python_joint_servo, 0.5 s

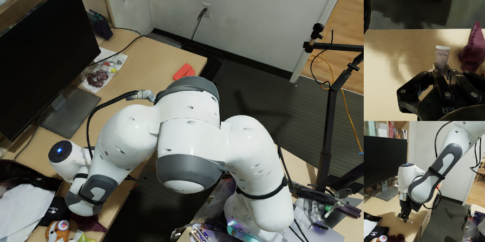R joints 43 22 -12 -129 9 150 13, 460 271 73, -3 0 -100, -20 98 0, 17. Camera 8 326 1092, 33 -41 -85, -79 -61 -1
arm.servo_j([0.758, 0.377, -0.216, -2.256, 0.160, 2.613, 0.228])
arm.gripper.move(0.017)

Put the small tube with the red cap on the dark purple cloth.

arm.servo_j([0.774, 0.487, -0.184, -2.213, 0.178, 2.705, 0.288])
arm.gripper.move(0.000)
